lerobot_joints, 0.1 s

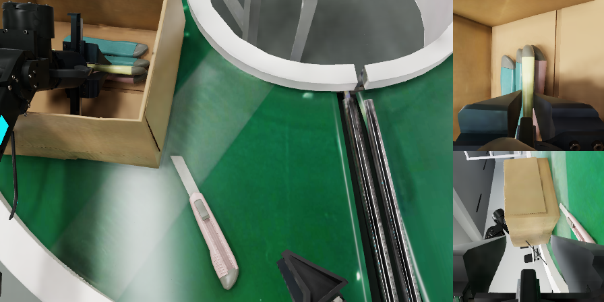R joints 13 108 18 87 -31 -90, 349 -86 115, 72 69 -6, -9 0 -100, 52. L joints 4 155 143 -44 16 -89, 645 252 53, 56 -23 -79, -82 -4 -57, 12. Camera 266 -15 698, 37 5 -93, 13 -99 0
{"right_j1.pos": 13.5, "right_j2.pos": 108.1, "right_j3.pos": 17.5, "right_j4.pos": 87.0, "right_j5.pos": -31.2, "right_j6.pos": -89.5, "right_grip.pos": 62, "left_j1.pos": 4.2, "left_j2.pos": 154.9, "left_j3.pos": 142.7, "left_j4.pos": -43.9, "left_j5.pos": 16.3, "left_j6.pos": -89.0, "left_grip.pos": 14}

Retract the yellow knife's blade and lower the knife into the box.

{"right_j1.pos": 13.5, "right_j2.pos": 108.1, "right_j3.pos": 17.5, "right_j4.pos": 87.0, "right_j5.pos": -31.2, "right_j6.pos": -89.5, "right_grip.pos": 62, "left_j1.pos": 4.2, "left_j2.pos": 154.3, "left_j3.pos": 141.6, "left_j4.pos": -42.9, "left_j5.pos": 16.1, "left_j6.pos": -88.8, "left_grip.pos": 5}
